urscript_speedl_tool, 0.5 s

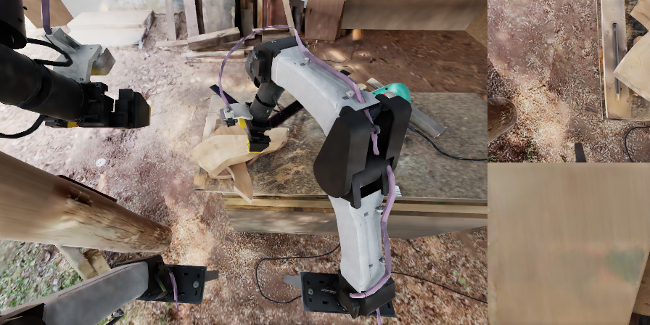R -2 413 345, -38 92 -11, -23 2 97, 93. L -249 236 247, 4 88 48, 100 -2 -4, 94. Camera 545, -2 85 52, 100 3 0

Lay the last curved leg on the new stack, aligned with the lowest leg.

speedl(in_tool([0.005, -0.094, -0.027, -0.01, 0.06, 0.02]), a=5) # right
rq_move(1) # right
speedl(in_tool([0.000, 0.000, 0.000, 0.00, 0.00, 0.00]), a=5) # left
rq_move(0) # left
